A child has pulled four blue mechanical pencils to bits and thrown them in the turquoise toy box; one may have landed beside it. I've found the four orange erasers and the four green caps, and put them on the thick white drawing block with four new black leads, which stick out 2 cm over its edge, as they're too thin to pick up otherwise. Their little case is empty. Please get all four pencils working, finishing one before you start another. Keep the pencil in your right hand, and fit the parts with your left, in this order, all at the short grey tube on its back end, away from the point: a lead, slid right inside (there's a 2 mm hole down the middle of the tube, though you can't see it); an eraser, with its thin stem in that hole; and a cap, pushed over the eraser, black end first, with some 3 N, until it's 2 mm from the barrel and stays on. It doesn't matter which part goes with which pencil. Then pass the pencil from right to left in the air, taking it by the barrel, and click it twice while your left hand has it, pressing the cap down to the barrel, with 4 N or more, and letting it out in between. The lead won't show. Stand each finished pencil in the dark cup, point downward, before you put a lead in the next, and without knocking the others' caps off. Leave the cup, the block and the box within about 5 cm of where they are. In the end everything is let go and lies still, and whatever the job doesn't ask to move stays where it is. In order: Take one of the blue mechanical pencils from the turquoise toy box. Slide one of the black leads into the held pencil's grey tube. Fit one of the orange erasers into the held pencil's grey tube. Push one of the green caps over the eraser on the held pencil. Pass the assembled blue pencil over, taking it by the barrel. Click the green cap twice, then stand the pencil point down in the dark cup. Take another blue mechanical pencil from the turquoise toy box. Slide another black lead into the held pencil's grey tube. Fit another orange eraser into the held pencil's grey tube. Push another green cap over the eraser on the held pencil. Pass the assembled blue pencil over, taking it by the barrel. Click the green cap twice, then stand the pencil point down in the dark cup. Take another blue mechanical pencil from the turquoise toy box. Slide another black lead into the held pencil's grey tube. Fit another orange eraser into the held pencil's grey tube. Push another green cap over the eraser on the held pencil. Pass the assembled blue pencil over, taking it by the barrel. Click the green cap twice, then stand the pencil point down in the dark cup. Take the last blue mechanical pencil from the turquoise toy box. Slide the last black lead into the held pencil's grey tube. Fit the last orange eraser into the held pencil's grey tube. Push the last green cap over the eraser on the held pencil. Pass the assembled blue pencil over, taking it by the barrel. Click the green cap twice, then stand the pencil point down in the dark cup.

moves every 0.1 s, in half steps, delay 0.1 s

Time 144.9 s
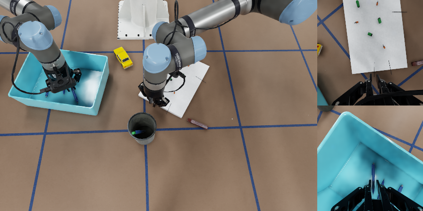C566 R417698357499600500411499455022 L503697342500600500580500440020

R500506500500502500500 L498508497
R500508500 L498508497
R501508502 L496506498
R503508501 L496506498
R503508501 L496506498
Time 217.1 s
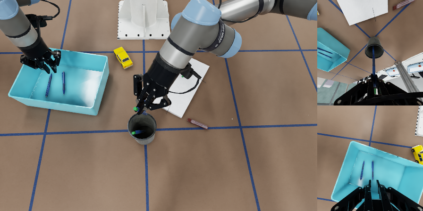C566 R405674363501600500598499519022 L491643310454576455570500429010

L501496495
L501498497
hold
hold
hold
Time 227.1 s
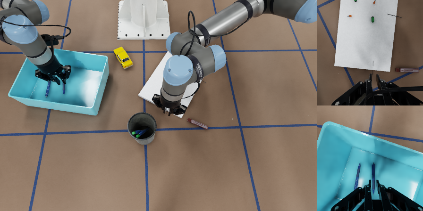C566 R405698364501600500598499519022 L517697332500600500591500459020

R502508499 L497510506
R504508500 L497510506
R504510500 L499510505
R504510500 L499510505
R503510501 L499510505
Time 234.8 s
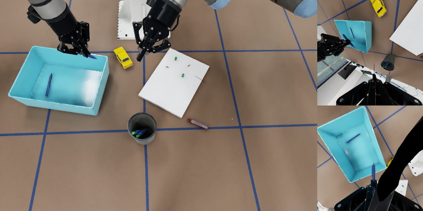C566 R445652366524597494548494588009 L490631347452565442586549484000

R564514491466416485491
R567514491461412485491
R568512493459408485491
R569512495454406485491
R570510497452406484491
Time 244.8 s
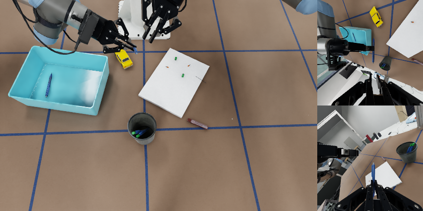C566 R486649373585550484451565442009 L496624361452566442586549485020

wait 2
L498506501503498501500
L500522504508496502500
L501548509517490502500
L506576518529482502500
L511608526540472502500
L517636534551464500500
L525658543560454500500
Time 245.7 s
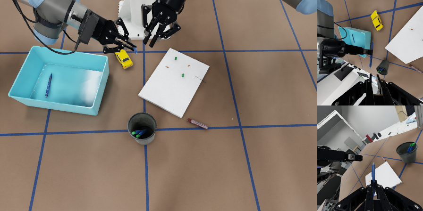C566 R486649373585550484451565442009 L497632363455571446586551496020

L534674554566446499500
L543684563571436496500
L553688571572428493500
L563688577573422490500
L571682582571418487500
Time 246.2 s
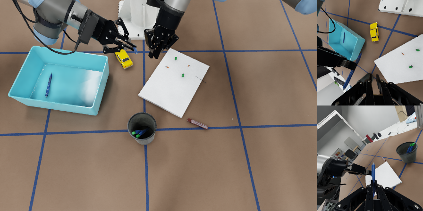C566 R486649373585550484451565442009 L502658370469588463581544537020

L574672584566416482500
L577658585561416481500
L576640583554420478500
L570622577545426478500
L563600570539434480500
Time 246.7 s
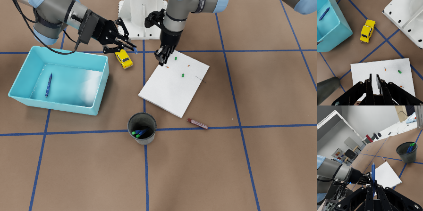C566 R486649373585550484451565442009 L513683382488598485558519579020

L552580558531446482500
L539556544521460485500
L526536529513474490500
L515522517508486493500
L508512509505492497500
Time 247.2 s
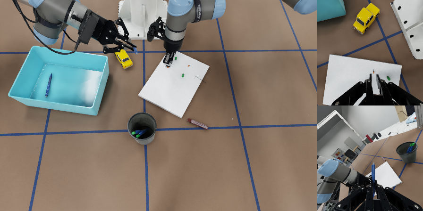C566 R486649373585550484451565443009 L520694389499600499536502593020

L504506507
L502504503
hold
hold
hold
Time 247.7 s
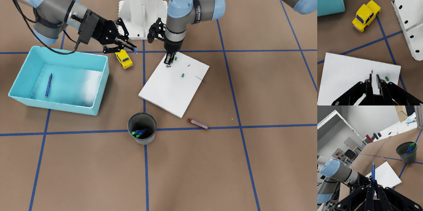C566 R486649373585550484451565443009 L521695391500600500534500594020

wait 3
L499502498
L496504498500498500500
L496506498
L495506496
L495506496
L495506496498498501500
L495506496
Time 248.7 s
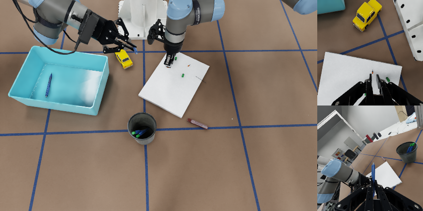C566 R486649373585550484451565443009 L521696390500600501533499594020

L495506496498496501500
L497506495
L496506498
L496506498
L497506499
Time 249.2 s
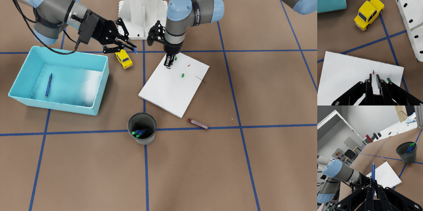C566 R486649373585550484451565443009 L521697389500600500531500595020

L497506499
L497506499
L498508501
L498508501
L498508501
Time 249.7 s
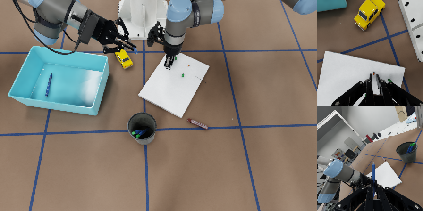C566 R486649373585550484451565443009 L521698389500600500531500595020

L497508502
L497508502
L497508502
L497508502
L497506502
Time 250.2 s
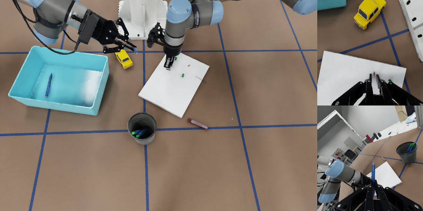C566 R486649373585550484451565443009 L521699389500600500531500595020

L497504502
L498502504
L498502504
L498500501
L498500501
L500500500500500500480
L500500500500500500480
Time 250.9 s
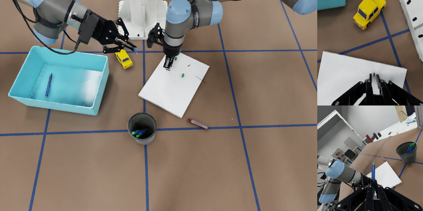C566 R486649373585550484451565443009 L520700389500600500531500595020

L500500500500500500480
hold
L500500500500500500495
hold
hold
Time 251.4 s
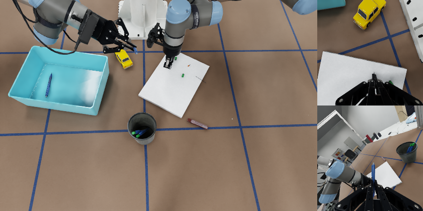C566 R486649373585550484451565443009 L520700389500600500531500595003

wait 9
L498470492493508500497
L494440485487516501497
L488418475478530501497
L485406467470538501497
L480402458464546502497
L478400450462550502497
L472396444460552503497
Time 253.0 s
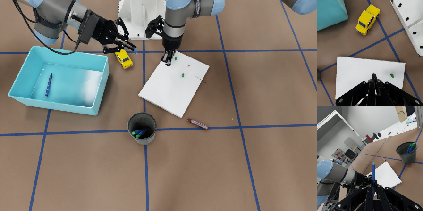C566 R486649373585550484451565443009 L518689385498599488545512588003

L469394439460552503497
L465392435458552504497
L460390431458552504497
L456390428458552504497
L455390427458552504497
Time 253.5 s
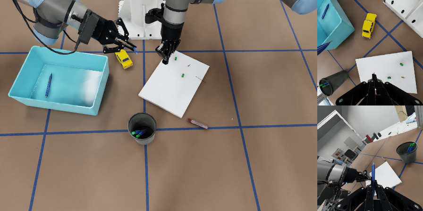C566 R486649373585550484451565443009 L513673376490595469567529569003

L451388424458552504497
L450390425458552504497
L447392429457552502497
L446394432457554502497
L444398435457554502497
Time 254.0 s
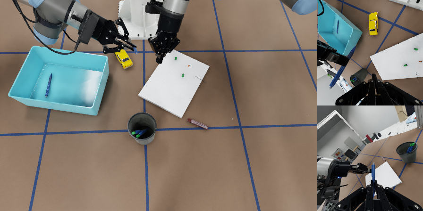C566 R486649373585550484451565443009 L506658365478586454581542540003

L444402440458554504497
L444408447458552504497
L445414453458552504497
L438416462460548503497
L432416470463546503497
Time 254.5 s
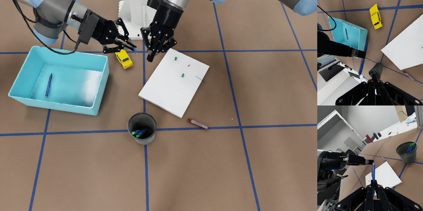C566 R486649373585550484451565443009 L497643357462574445587549506003

L446436478471534503497
L461456488482522501497
L477474492489512502497
L489486497496506500497
L496492498
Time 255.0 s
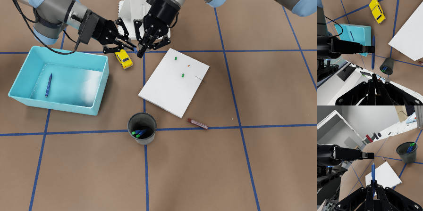C566 R486649373585550484451565443009 L490635354452566442586549485004

L499496498
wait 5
L499502503
L497504506
L496504509
L497506511
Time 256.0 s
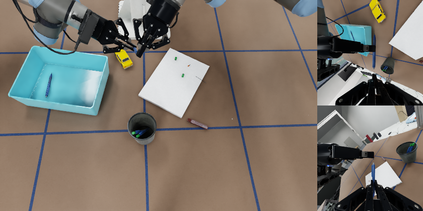C566 R486649373585550484451565443009 L489634354451566442586549484004

L497506511
L497506511
L499506510
L499506510
L498506508
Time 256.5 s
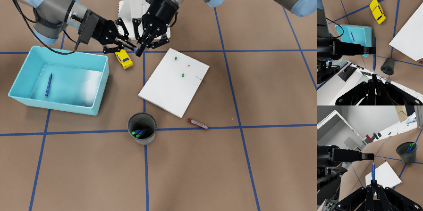C566 R486649373585550484451565443009 L489635355452566442586549484004

L498506508
L498506508
L498506508
L498506508
L498506508
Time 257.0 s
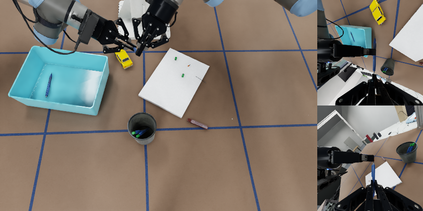C566 R486649373585550484451565443009 L489636356452566442586549484004

L499506510
L499506510
L498504508
L500502507
L499502505
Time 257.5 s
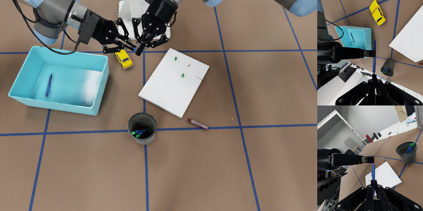C566 R486649373585550484451565443009 L488636357452566442586549484004

hold
hold
hold
hold
hold
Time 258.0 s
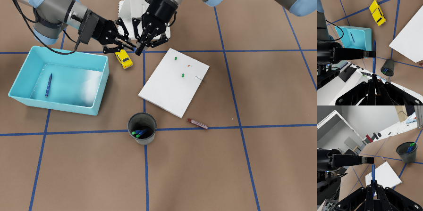C566 R486649373585550484451565443009 L488637358452566442586549484004

hold
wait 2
L499498498498500501521
L500498500498500501521
L502498499498500501521
L500498500500500500521
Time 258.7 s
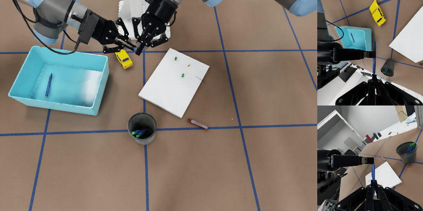C566 R486649373585550484451565442009 L488637358451565442585550484010

L523468512500500500507
L544438528
L543440526
L535452521
L521472513
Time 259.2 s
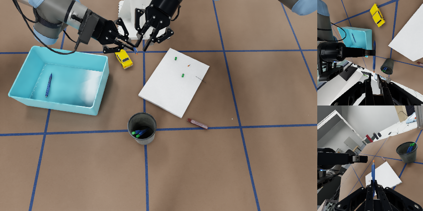C566 R486649373585550484451565443009 L491631361451565442585550484024

L513486506
L505494501
hold
hold
hold
